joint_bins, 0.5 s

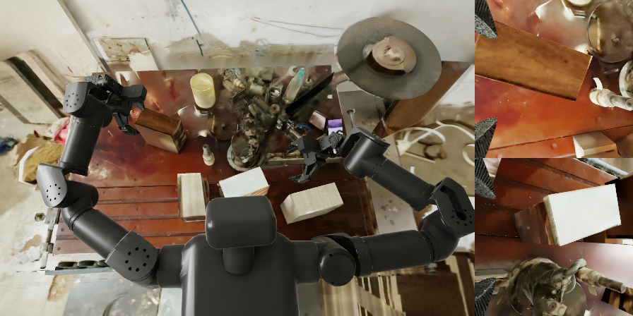R joints 66 -96 -62 -128 -45 24 55, 342 -189 170, -3 60 -80, 100 6 1, 95. L joints -83 57 -67 -74 3 11 -98, 529 356 220, -3 -26 -97, -99 11 0, 95. Camera -10 -4 1156, 38 0 -93, -4 -100 -1

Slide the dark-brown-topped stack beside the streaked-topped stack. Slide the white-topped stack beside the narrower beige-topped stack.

136 108 132 138 130 113 124 255 109 121 99 140 135 109 134 255
